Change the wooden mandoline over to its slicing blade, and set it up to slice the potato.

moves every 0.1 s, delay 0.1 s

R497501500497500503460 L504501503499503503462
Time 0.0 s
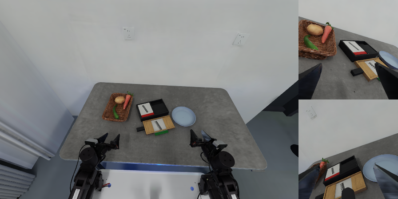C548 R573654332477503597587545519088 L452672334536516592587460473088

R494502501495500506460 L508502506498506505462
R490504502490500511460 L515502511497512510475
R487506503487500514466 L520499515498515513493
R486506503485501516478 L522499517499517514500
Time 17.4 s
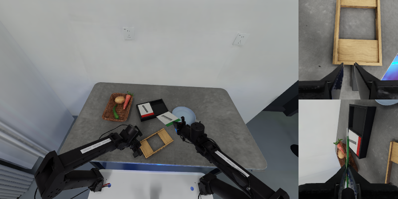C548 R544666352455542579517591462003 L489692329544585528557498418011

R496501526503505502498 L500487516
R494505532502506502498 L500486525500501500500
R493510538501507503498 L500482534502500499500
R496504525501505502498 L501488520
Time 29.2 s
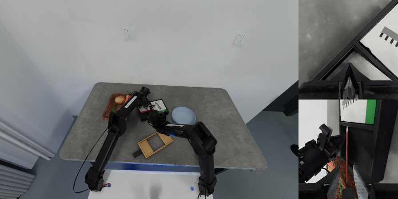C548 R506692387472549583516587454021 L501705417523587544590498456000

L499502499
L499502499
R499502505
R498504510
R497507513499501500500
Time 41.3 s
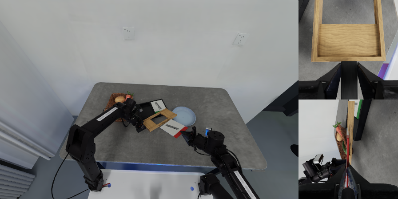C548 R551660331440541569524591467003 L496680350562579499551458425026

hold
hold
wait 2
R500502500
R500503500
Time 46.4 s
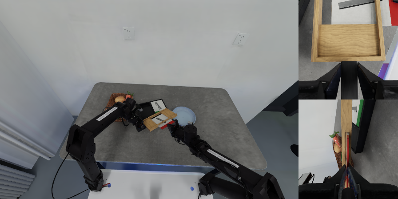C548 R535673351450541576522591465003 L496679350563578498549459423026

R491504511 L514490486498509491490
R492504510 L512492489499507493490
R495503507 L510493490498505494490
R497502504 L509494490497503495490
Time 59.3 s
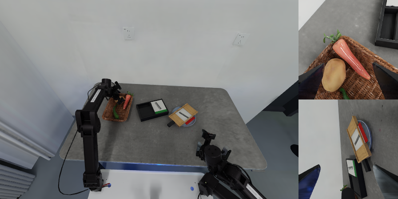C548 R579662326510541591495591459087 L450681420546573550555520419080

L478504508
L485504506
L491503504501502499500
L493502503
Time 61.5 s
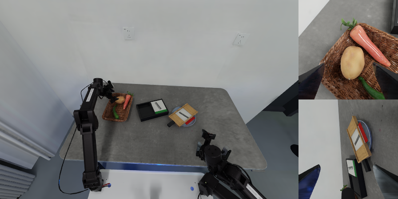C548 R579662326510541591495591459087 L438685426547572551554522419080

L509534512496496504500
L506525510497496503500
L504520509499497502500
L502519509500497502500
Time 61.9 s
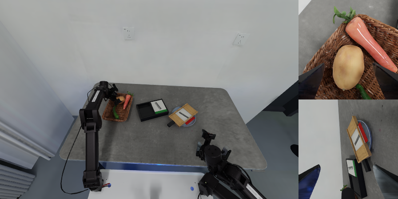C548 R579662326510541591495591459087 L442696428544576548555520419080

L502522508
L502524506
L502515504
L500507503
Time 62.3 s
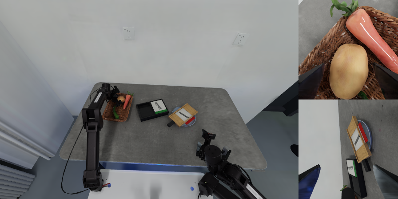C548 R579662326510541591495591459087 L443704431543576548555520419080

L499502501501499501460
L498502501500499501460
L498501501500499501460
L499499501500499500460
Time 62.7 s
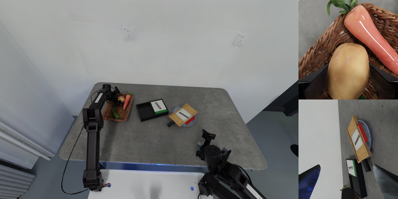C548 R579662326510541591495591459087 L443705431543576549555520419061

L499499501500499500460
L499499501500499500460
L499488501
L499476501
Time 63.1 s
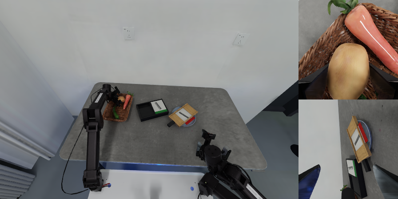C548 R579662326510541591495591459087 L443704431542577549556520420060

L504461499
L508454495
L519459490
L530467485
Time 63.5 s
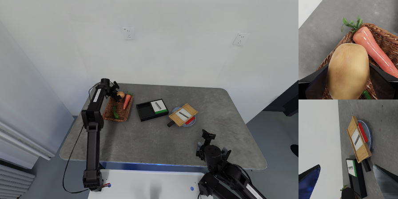C548 R579662326510541591495591459087 L444689431542576551557522420060

L537481484499501499490
L538487484
L535492487
L534493489
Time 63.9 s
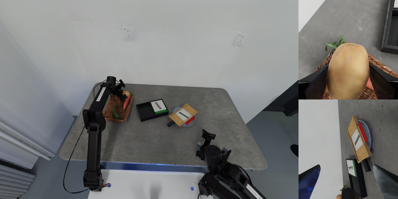C548 R579662326510541591495591459087 L459682424543576548555520419060

L535492489501500499490
L536493488
L524494492
L524494492
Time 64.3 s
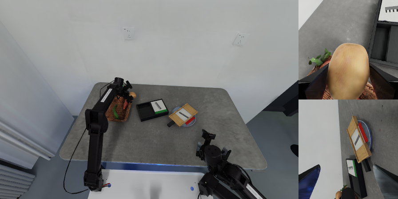C548 R579662326510541591495591459087 L472681420544576548554520418060

L527495490
L534494487501500499490
L527494490
L525494492
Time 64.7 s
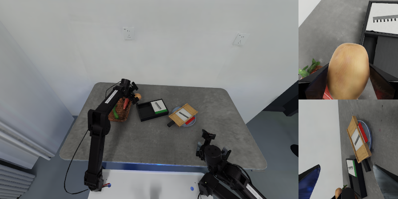C548 R579662326510541591495591459087 L483680415545576547553520418060

L526495491
L535495487
L528495490
L524497492501500499490
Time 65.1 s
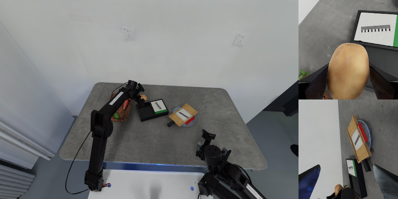C548 R579662326510541591495591459087 L494679411545576547553520418060

L525498491
L534498487
L528497490
L525498491502500498490
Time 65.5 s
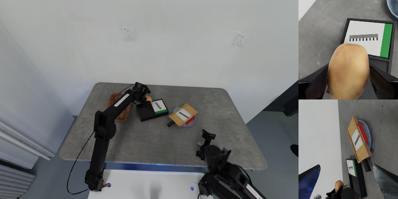C548 R579662326510541591495591459087 L505679406546576547553520417060

L525500492
L533501489
L527499491
L525502492
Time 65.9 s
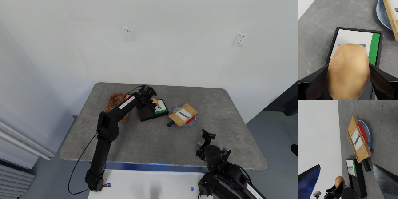C548 R579662326510541591495591459087 L515680402547575547552520417060

L526503493
L534504489501500499490
L527502491
L525502493
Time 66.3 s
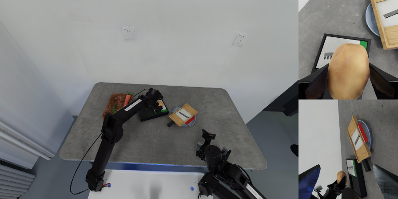C548 R579662326510541591495591459087 L526683397547575547552520417060

L527503493
L535506489
L528504490
L524504491501500499490
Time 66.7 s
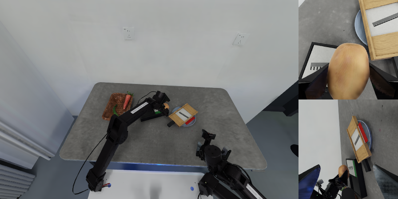C548 R579662326510541591495591459087 L537685393548574547551520416060

L525504493
L533506490
L527504490
L524505490
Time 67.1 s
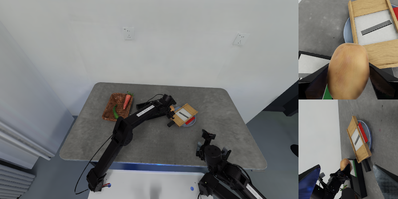C548 R579662326510541591495591459087 L548687389548574547551520416060

L522504494501499499490
L522505493
L522505491
L517503494
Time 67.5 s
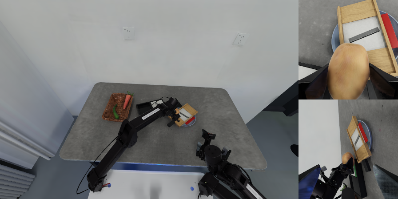C548 R579662326510541591495591459087 L556689386549573547551520416060

L512502497
L508502498
L507502498
L507502498
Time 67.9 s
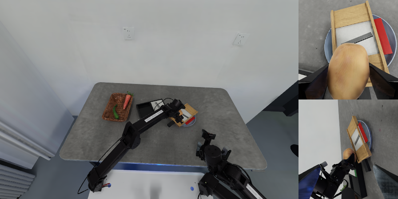C548 R579662326510541591495591459087 L560690385549573548552520417060

L508502497
L507502497
L506502498
L503502499
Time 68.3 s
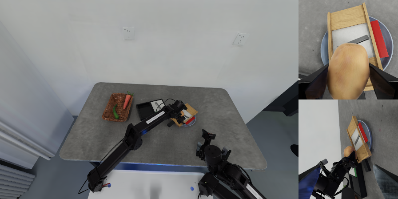C548 R579662326510541591495591459087 L563690383549573548551520417060

hold
hold
hold
hold
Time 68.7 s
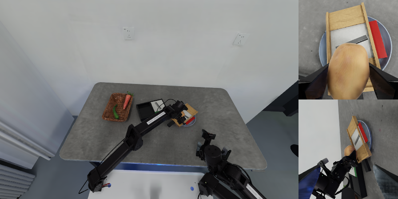C548 R579662326510541591495591459087 L563691383549573548552520417060

hold
hold
hold
hold
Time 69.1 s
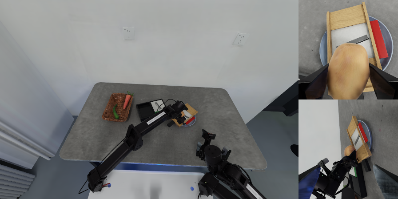C548 R579662326510541591495591459087 L563691383548573548552520417060

L501502501
L501506500
L501511501
L501515501500501499490
L501510501
L502506502
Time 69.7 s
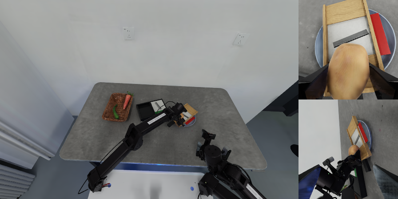C548 R579662326510541591495591459087 L562698383548574548552520417060

L502501502
L501501501
hold
hold
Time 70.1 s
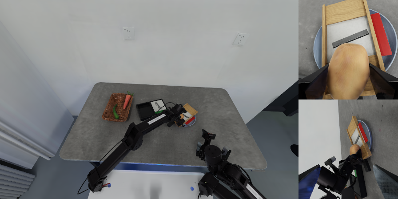C548 R579662326510541591495591459087 L563698384549573549552520417060

L500500500500501500521
L500500500500501500521
L500500500500500500518
hold
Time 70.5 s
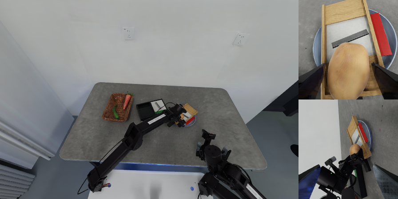C548 R579662326510541591495591459087 L563698383549573548552520417078

hold
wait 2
L497491497
L494483494
L488466488
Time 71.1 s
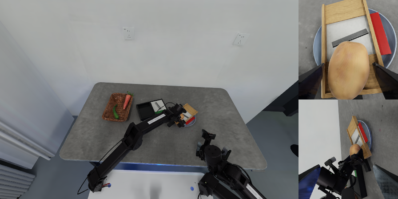C548 R579662326510541591495591459087 L562695383549573548552520417080

L484456484
L481452480
L480454478
L478458476
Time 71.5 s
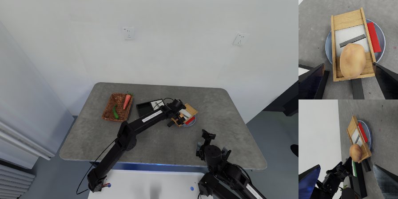C548 R579662326510541591495591459087 L555677377550571549552520417080

L476459476
L481469480
L486478485
L492493492
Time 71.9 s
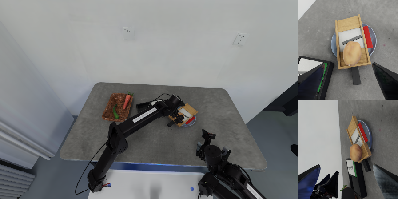C548 R579662326510541591495591459087 L549662370551571549552520417080

L496501496
L498503499
L499502500
hold
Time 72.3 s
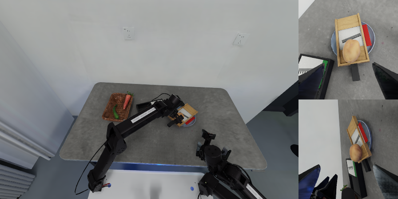C548 R579662326510541591495591459087 L548662369550572548551520417080

hold
hold
hold
hold
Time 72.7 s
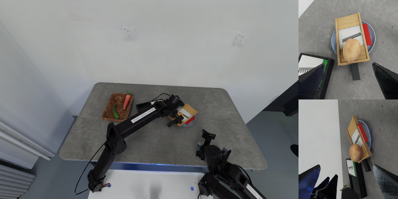C548 R579662326510541591495591459087 L547662369549572548552520417080

hold
hold
hold
hold
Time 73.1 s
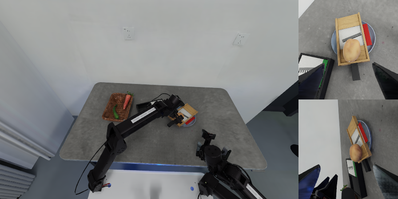C548 R579662326510541591495591459087 L548662369549572549552520417080

hold
hold
hold
hold
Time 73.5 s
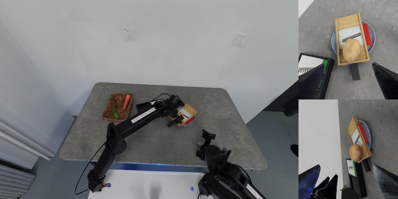C548 R579662326510541591495591459087 L548662369549572549552520417080

hold
hold
hold
hold
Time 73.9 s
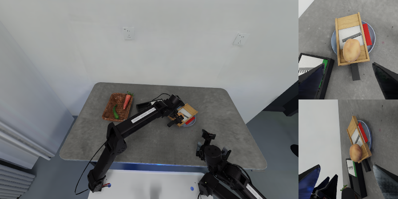C548 R579662326510541591495591459087 L548662369549572549552520417080

done
